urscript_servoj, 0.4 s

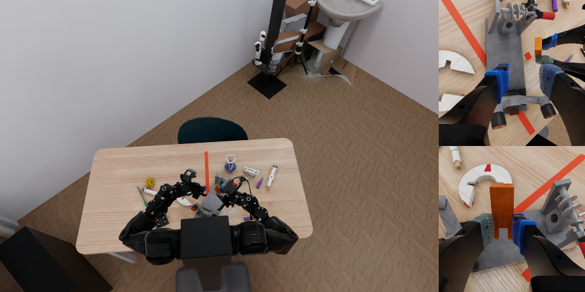R joints 9 47 -36 97 38 15 -10, 277 -61 143, 52 65 -55, 73 -67 -10, 20. L joints -29 -39 38 111 -67 11 56, 284 22 217, 35 -61 -71, -55 -75 37, 32. Camera -162 -38 1334, 50 -3 -86, -8 -100 -1
servoj([0.1484, 0.8142, -0.6283, 1.6998, 0.6675, 0.2678, -0.1727]) # right
rq_move(203) # right
servoj([-0.5042, -0.6835, 0.6718, 1.9320, -1.1771, 0.1862, 0.9799]) # left
rq_move(169) # left

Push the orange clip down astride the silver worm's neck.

servoj([0.1915, 0.7454, -0.6503, 1.6847, 0.6271, 0.2964, -0.1144]) # right
rq_move(255) # right
servoj([-0.4994, -0.6817, 0.6687, 1.9313, -1.1766, 0.1836, 0.9814]) # left
rq_move(172) # left
